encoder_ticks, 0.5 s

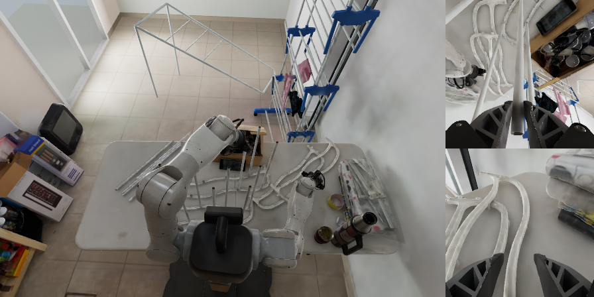R joints -76 -69 104 -72 31 30 -27, 518 -553 75, 62 -56 -55, -67 -74 0, 36. L joints 99 95 -116 -93 22 -37 27, 433 -82 506, 39 -43 -81, 74 67 0, 12. Camera -193 -2 1379, 56 2 -83, 6 -100 1
1178,1265,3231,1226,2395,2394,1738,36,3171,3130,727,993,2296,1625,2351,12

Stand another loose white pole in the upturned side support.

1178,1265,3231,1226,2395,2394,1738,36,3175,3133,728,981,2291,1640,2343,0
